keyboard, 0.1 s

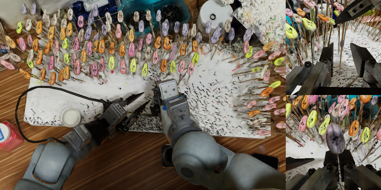R 39 986 284, -23 67 70, 95 0 31, 3. L 4 1006 250, 72 34 61, 64 0 -77, 26. Camera 1210, 0 97 25, 100 0 0

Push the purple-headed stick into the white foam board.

R> x3 L> d7 f4 w5 x1
